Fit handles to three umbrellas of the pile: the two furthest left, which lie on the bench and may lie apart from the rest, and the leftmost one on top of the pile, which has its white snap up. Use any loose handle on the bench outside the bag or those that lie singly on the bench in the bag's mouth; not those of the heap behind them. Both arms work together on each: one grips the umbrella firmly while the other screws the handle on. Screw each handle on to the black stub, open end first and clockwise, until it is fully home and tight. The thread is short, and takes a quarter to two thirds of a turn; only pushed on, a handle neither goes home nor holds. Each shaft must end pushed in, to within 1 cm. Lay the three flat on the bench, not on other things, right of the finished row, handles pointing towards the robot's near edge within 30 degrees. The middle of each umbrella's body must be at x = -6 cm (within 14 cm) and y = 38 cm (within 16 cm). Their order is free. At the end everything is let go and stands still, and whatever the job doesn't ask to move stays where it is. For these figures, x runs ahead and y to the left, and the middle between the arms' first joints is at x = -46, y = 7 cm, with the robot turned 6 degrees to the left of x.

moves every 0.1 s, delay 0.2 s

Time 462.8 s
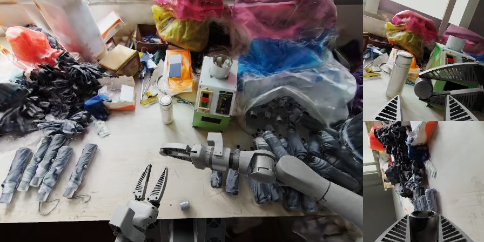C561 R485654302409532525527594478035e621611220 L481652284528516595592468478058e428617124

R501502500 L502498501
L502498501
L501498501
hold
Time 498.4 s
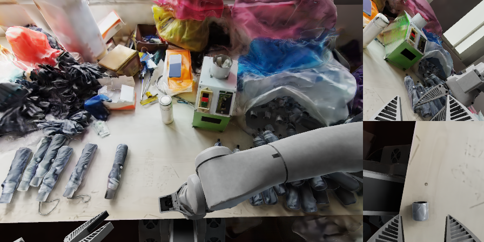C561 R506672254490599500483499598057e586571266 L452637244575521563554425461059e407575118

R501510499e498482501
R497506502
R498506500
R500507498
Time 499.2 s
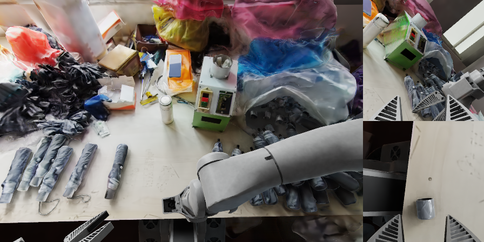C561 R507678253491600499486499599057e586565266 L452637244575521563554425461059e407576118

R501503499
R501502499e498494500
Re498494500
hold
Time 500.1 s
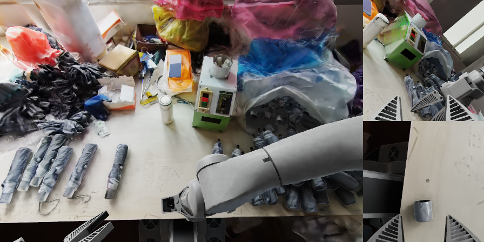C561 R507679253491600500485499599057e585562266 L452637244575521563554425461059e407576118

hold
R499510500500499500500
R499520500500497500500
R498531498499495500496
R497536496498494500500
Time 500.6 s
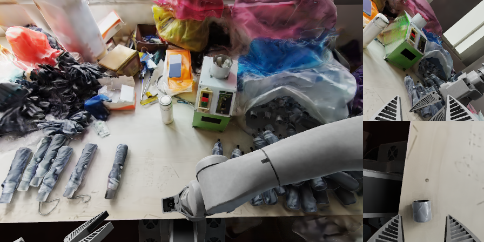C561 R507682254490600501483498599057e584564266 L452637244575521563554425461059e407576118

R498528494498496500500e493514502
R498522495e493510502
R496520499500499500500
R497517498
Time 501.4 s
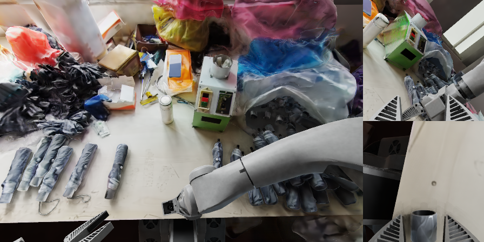C561 R505698253491600499476499597035e581573267 L452637244575521563554425461059e407576118

R500500500500500500467
R500499500500500500467
R500498500
R501485501 L501500503501499500500
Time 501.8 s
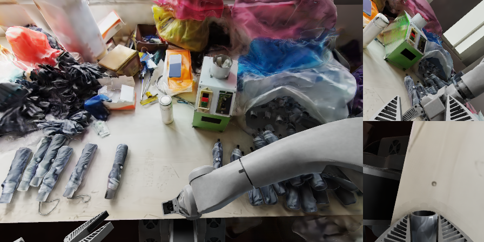C561 R505698253491600499476499597034e581572267 L452637244575521563554425461059e407576118

R502473501 L503500506502498500500
R504465503 L503501508503498500500
R505462504 L502500508503498500500e506512498
R506461504 L502500507503498500500
R504475504 L501500504
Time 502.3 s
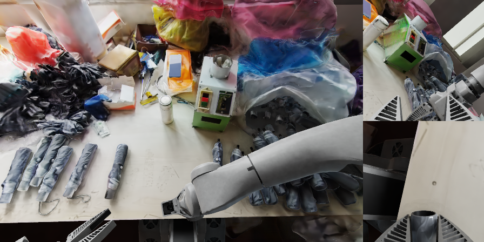C561 R506687252491600498476500597034e583565267 L453637246573519565555426460059e408578118

R502475506500502501490 L501500505502499501500
R501468505499504502490 L502500507502498501500
R502462508500505503490e516471489 L503500508503498500500
R497470513498509506490e522482487 L504501512505497500500
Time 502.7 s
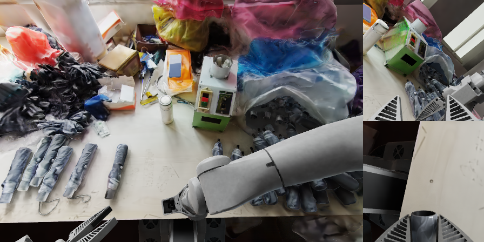C561 R506675254489599497478500598034e587558265 L454637248572518567556427459059e410582117

R489478518497513510490 L505501515506495500500
R487485519495516511490 L506500517506495500500
R487488518495517511490 L506499517507495500500
R488490518495517511490 L506499517507495500500
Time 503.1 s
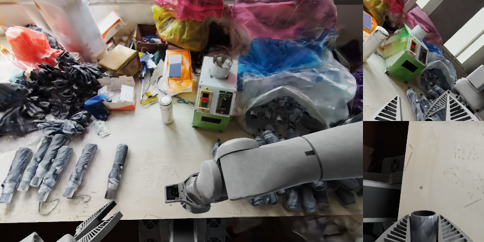C561 R503666259478597496493502600034e596554260 L457638252569514571557430458059e413587117

R488491518495516511490 L505499517507495500500
R489491518495516511490 L505499517507495501500
R489491518495517511490 L505499517507495501500
R489491519494517511490 L506499517506495500500
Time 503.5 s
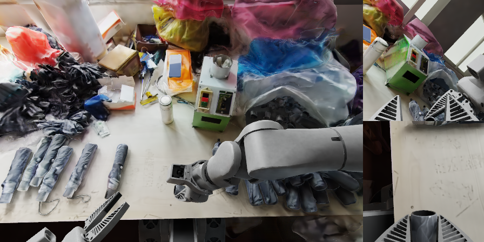C561 R498661266463593496514510599034e605559255 L460639259565508576560434455059e417595117

R490491519494516511490e520521484 L505499517506495500500
R491491519495516511490e519522483 L504500516507495500500
R491491518495517512490 L504500516507495500500
R491490518495517512490 L504500517506495500500
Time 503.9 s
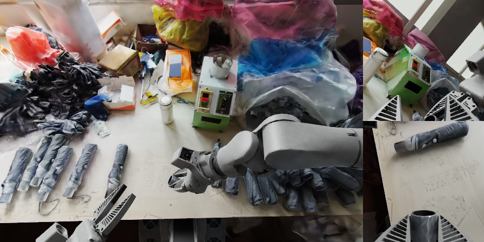C561 R493657273449586499532521592034e613565250 L463639264560502580563438454059e421602118

R491490517495516511490 L504500517506495500500
R492491517495516511490 L505500517507495500500
R492492517494516511490 L504500517507495500500
R493492517494516511490 L504500516506495500500
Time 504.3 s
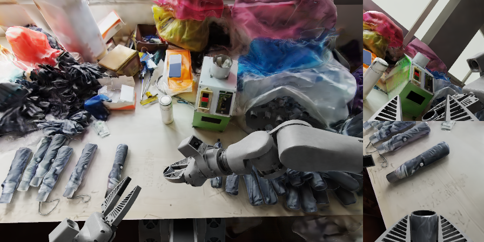C561 R489653280436577506547533582034e619571243 L466640270556495583566442452059e426610120

R494492517494516511490 L504500516506494500500
R495492517494516511490 L504500516506494500500
R495492517495516510490 L504500516507495500500
R495492517495516510490 L504500516507495500500
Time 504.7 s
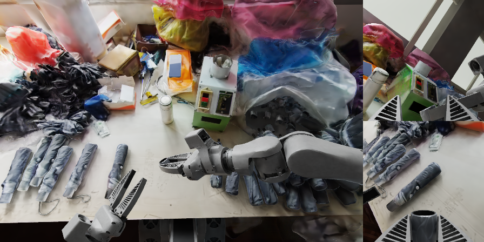C561 R486649287427567515557547567034e623576237 L468640276550489586569446452059e432617123

R495492516494516511490 L505500516506495500500
R496493516494516511490e505517486 L505500516506495500500
R496494516494516511490 L505500516506495500500
R496494516494516511490 L505500516507495500500
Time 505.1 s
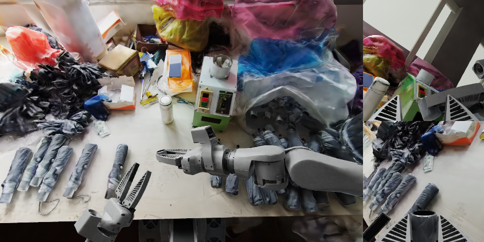C561 R483644295423557527562560551034e625581232 L471641282546482587572451452059e437625128

R497493517494516511490 L505500516507495500500
R498493516494516511490 L505500514506496499500
R498495514494515510490 L504499511504497499500
R499498508495510506490 L502499507503498500500
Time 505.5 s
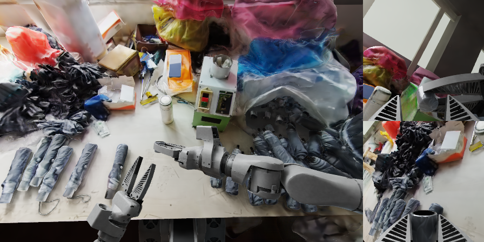C561 R481640302422547540561573532034e626586229 L473641288540475588575455452059e442630133

R499499506496508505490 L501499505502498500500
R499497507497508505490 L502499504502498500500
R498498507497507505490 L502500504e494504506
R498499505497506504490 L501500504502499500500e492503505
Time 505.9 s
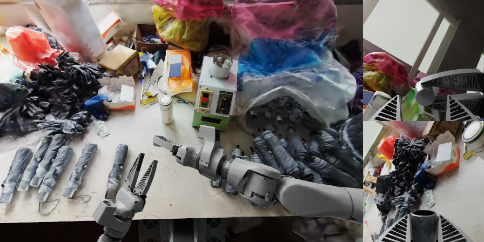C561 R481638306424543549558579520034e625589229 L474641290539472588576456453059e444633136

R499499504498504503490 L499499502
R499498503498504503490 L500499503502499499500
R499497504498504503490 L501499503502498499500
R498497504498504503490 L501499504
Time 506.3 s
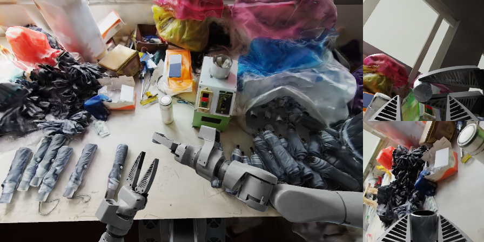C561 R481638308425541553555582514034e624591230 L475641292538471588577457452059e443635138

R499498504498504503490 L501499504502498500500e497504505
R500500502499503502490 L501500503e495503504
hold
hold
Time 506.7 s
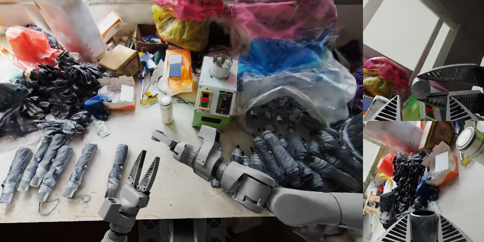C561 R480636309426539555552585510034e624592231 L476641293536469588578458453059e444636139

hold
hold
hold
hold
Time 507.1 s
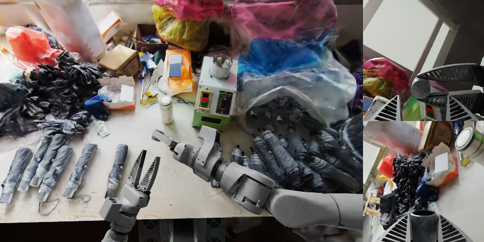C561 R480637309427539556552585510034e624592231 L476641293536469588578458453059e443636140

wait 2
L503496510
L506493520500501500500
L511491527
L514490530
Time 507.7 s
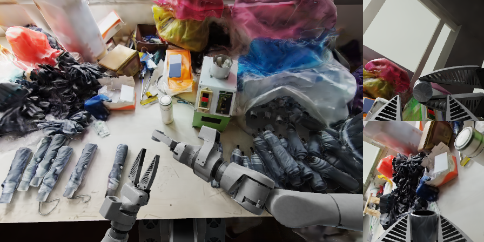C561 R480637309427539556552585510034e624592231 L476640297535468588578458454059e443638142

L513491526
L510492520
L508494514
L507496511
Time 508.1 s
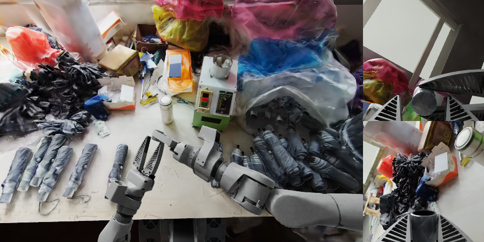C561 R480637309427539556552585510034e624592231 L480637307536468588578458453059e443641149

L504498506500501501460e496502506
L503500503500501501460e495501503
L502501501500501500460
L501501500500501500463
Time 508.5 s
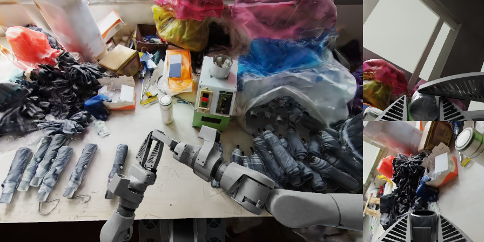C561 R480637310427539556552585510034e624592231 L481635309537468587577459452038e443643152

L500501500500500500463
L500501500499500500463
hold
hold
hold
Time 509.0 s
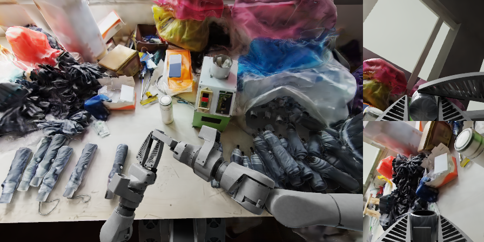C561 R481637310427539556552585510034e624592231 L481635310537468587577458452038e443643152

hold
R499500499499499500531
R499500499499499500531
R499500499500500500529
R501499502501501500505
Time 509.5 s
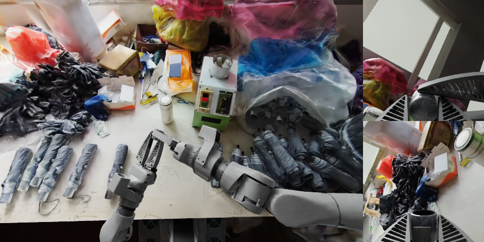C561 R480637309426539555552585510059e624592231 L481635310537468587577458452038e443643152

hold
R501502499
R501502500
hold
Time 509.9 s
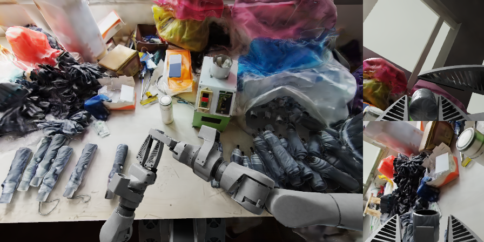C561 R480636309427539556552585510063e624592230 L481636310537469587577458452038e443643152

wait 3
R510494496
R521488492
R524498497499501494500
R521510505498503488500
R508521510498503486500
R497526514498503486500
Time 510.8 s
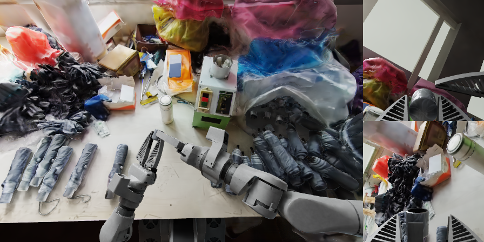C561 R489638308432547556560580506064e626589227 L481636310537469588577458452038e443643152

R497527514498503488500 L502494498
R501532514496503486500 L504487493501503498490
R500500500500500500500 L500500500500500500490
R500500500500500500500 L500500500500500500490
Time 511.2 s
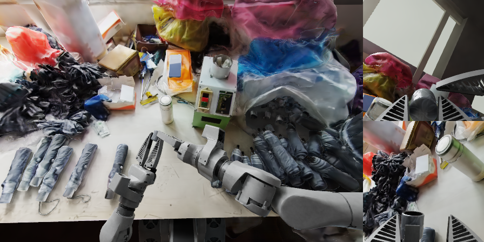C561 R487645311440556556571571505066e624589232 L479643311536476590578455457038e442642151

R503509506499502495500 L502485502
R499500502 L502491502
R499496500 L501493502
R499498500 L501494501
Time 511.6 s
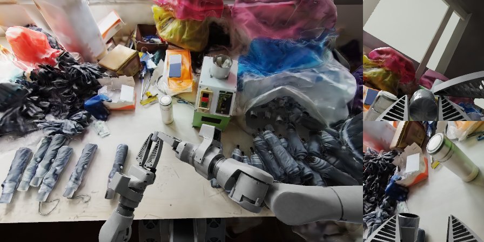C561 R488645311440557557571570504064e622589236 L479643312536476590578455457038e442642151

L501495501
L501495501
R505488494 L501495501
R512479489 L500496501
R517472497501498495500 L499497500
R520471506503496490500
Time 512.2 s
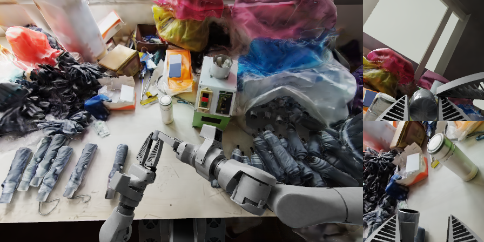C561 R490642308440558556571570504064e623586235 L480642312536475590578455456038e442643151

R516478520505494486500 L500501496497501498490
R512490530504494483500 L500502493493503495490
R509496532504494481500 L501507487488504492490
R508498530504493480500 L501508483486505491490
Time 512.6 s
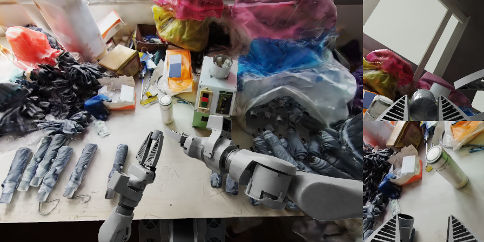C561 R497637314449567554583556510064e623578237 L480641311537476590575451456038e441641149

R511501526502494480500 L502509481485506490490
R513503524502495481500 L502509481484507490490
R519508519501496481500 L503509481484507490490
R524515514499498480500 L504508481484507490490
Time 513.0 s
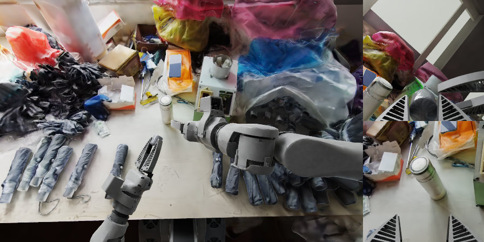C561 R503639324465577553594531518064e615570248 L479642305540488591564433462038e438637142

R526519505497501484500e483477514 L504508483486506491490
R526520497496503488500e489479508 L504507485489505493490
R526514498498504490500 L503507486490504494490
R515507500499502494500 L502506491493503497490
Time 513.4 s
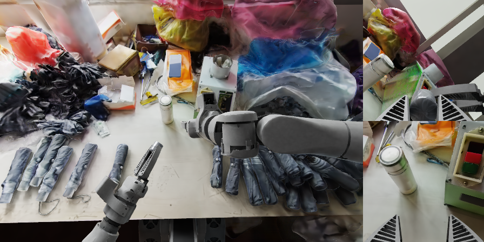C561 R514648325484586549598509516064e608564254 L480644299546497589551419471038e435633137

R514511493498503496500 L502506491493503497490
R520517487497505496500e501487497 L501505490491504495490
R523518485496506497500e501485497 L502506488490504494490
R513507493498504499500 L503505491494503496490
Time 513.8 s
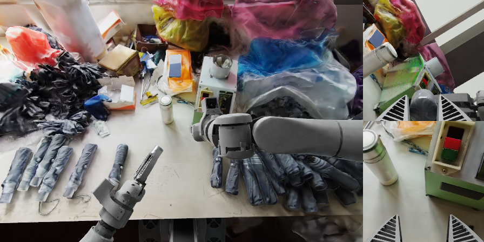C561 R523655322495589546599500510064e607561254 L480645296550503587543413478038e433631136

R512507492499505499500 L503504490494503496490
R517515484497506499500e504493495 L502505489491504494490
R521519480496507500500e506492494 L502506487490504494490
R511509490499505501500 L502505491494503497490
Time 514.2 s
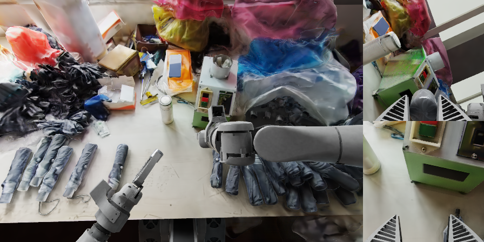C561 R531662316501591541600498502064e608558253 L481645292554507584535407486038e432630135

R511509489499505501500 L502504491494503496490
R517515483497507501500e506494493 L502505489491504495490
R521519478496508501500e507493492 L502506488490505494490
R511507489499505501500 L502505492494503497490
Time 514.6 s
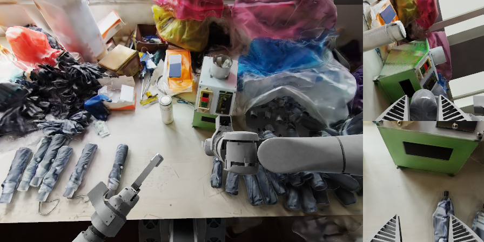C561 R539668309504593536600498494064e611557250 L481646288558511581527404494038e429629135

R509507490499505502500 L501506490492504495490
R512511488498506502500e502491495 L501504486489505493490
R510510489498505501500e498486498 L501506488491504495490
L502506486490505494490e485494503
